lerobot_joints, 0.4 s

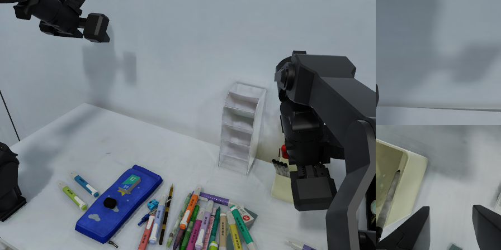R joints 21 67 57 -64 17 89, 235 -275 151, 35 -19 -92, -89 -36 -26, 25. L joints 0 70 75 -43 1 -1, 358 311 290, 78 -1 -63, 0 -100 2, 86. Camera -221 -263 536, 74 38 -56, 45 -89 0
{"right_j1.pos": 20.6, "right_j2.pos": 67.3, "right_j3.pos": 57.2, "right_j4.pos": -64.4, "right_j5.pos": 17.5, "right_j6.pos": 88.6, "right_grip.pos": 30, "left_j1.pos": 0.5, "left_j2.pos": 70.3, "left_j3.pos": 74.7, "left_j4.pos": -43.3, "left_j5.pos": 1.3, "left_j6.pos": -0.6, "left_grip.pos": 100}

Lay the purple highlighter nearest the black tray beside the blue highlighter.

{"right_j1.pos": 18.8, "right_j2.pos": 68.6, "right_j3.pos": 55.0, "right_j4.pos": -63.7, "right_j5.pos": 17.4, "right_j6.pos": 90.1, "right_grip.pos": 30, "left_j1.pos": 0.5, "left_j2.pos": 70.3, "left_j3.pos": 74.7, "left_j4.pos": -43.3, "left_j5.pos": 1.3, "left_j6.pos": -0.6, "left_grip.pos": 100}
